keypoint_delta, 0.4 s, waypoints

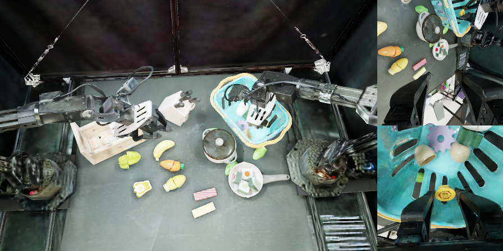R 252 871 411, 17 98 -10, 50 0 86, 30. L -69 707 303, 70 71 5, 71 -70 6, 37. Camera 973, 0 91 42, 100 0 0

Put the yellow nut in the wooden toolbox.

R501487500500500511487501493 L500500500497504500503497500
